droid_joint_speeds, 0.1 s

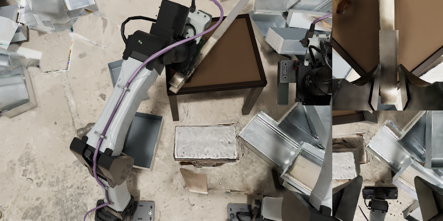R joints -12 86 111 -88 -5 -10, 274 -271 316, 45 -1 -89, -2 -100 0, 87. L joints -26 109 124 -65 7 8, 402 6 297, 53 -39 -76, -59 -81 0, 29. Camera -9 -3 884, 40 10 -91, 4 -99 -10

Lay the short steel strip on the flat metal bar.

[0.00, 0.00, 0.00, 0.00, 0.00, 0.00, 0.00, -0.03, 0.00, -0.08, 0.00, -0.03, 0.00, 1.00]
